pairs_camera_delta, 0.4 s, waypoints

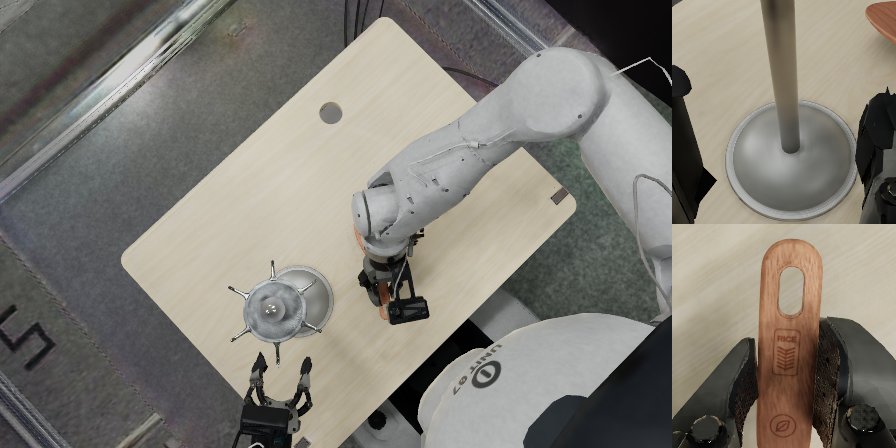R 94 139 998, 6 67 74, -98 18 -8, 23. L -87 227 853, 9 -95 30, 99 11 4, 65. Camera 1082, 0 -13 -99

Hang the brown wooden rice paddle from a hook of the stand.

R: position x=-12 y=-23 z=-70 rotation rx=-20.9 ry=-7.2 rz=+14.0 grip=-23 | L: position x=+0 y=+0 z=+0 rotation rx=+0.1 ry=+0.0 rz=+0.0 grip=+1
